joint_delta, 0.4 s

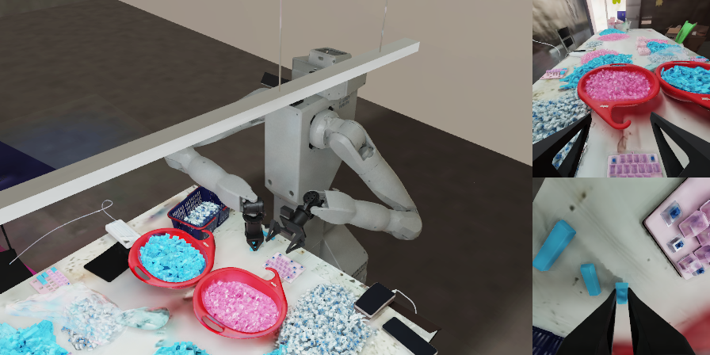R joints -72 -25 97 113 15 -40 82, 377 76 22, -1 0 -100, 64 77 -1, 17. L joints -20 39 -1 -147 54 41 -45, 442 254 188, 93 1 -36, 0 -100 -3, 89. Torso joints -431. Base. Head 0 55. Camera 1411 1083 1344, -61 -56 -56, -67 74 0

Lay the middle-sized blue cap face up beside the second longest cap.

R525500488494531506512514 B500500500
